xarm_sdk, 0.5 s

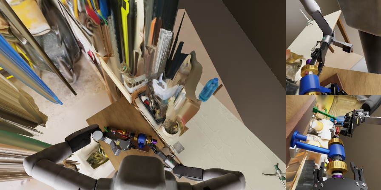R 270 -29 90, 60 77 19, -39 8 92, 70. L 243 72 91, -15 -82 -56, -78 44 -44, 0. Camera 37 12 1202, 47 2 -88, 5 -100 1
right.set_servo_cartesian([270.5, -29.3, 90.1, 78.2, 20.5, 137.9])
right.set_gripper_position(845)
left.set_servo_cartesian([243.0, 72.4, 90.5, -141.6, -44.9, -148.6])
left.set_gripper_position(0)

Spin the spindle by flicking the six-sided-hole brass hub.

right.set_servo_cartesian([259.9, -30.0, 86.3, 78.4, 20.8, 140.9])
right.set_gripper_position(850)
